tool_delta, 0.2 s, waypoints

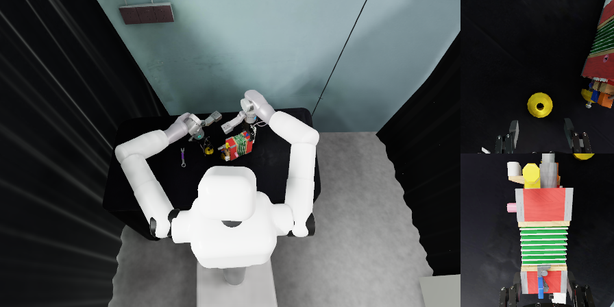R 94 1119 728, 0 100 0, -48 0 88, 60. L -130 1182 711, 18 97 18, 73 0 -69, 66. Camera 1278, 0 88 48, 100 0 0

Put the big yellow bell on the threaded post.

R500500500500500500460 L495501518500500500501
